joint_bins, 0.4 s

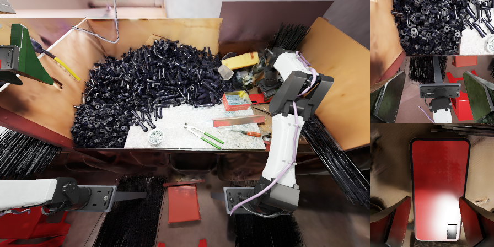R joints -16 157 146 -65 29 62, 522 -516 4, 8 -52 -85, -99 -15 0, 71. L joints 10 85 110 -88 6 10, 272 348 309, 46 -3 -89, -2 -100 2, 87. Camera 20 -63 505, 52 1 -86, 1 -100 -1

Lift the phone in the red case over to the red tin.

128 129 127 127 128 128 0 128 128 128 128 128 128 255
